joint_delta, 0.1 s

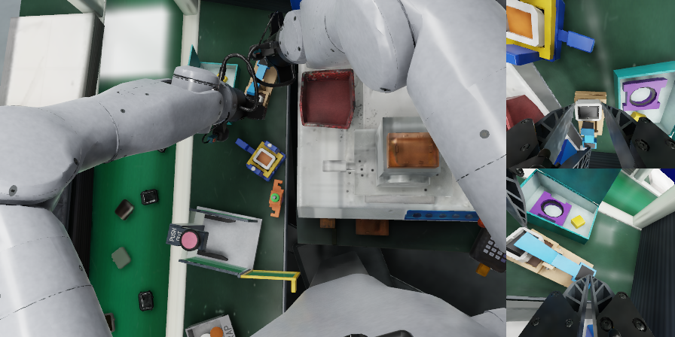R joints -4 -96 -84 -59 106 -13 4, 527 -19 16, 40 38 -83, 91 -20 35, 0. L joints 2 -78 58 -75 53 -16 -4, 441 53 8, 17 -24 -96, 61 79 -9, 41. Camera 136 -40 829, 20 15 -97, -31 -93 -21

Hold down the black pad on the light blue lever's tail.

R498500499498499500502501 L509486495530497486510459
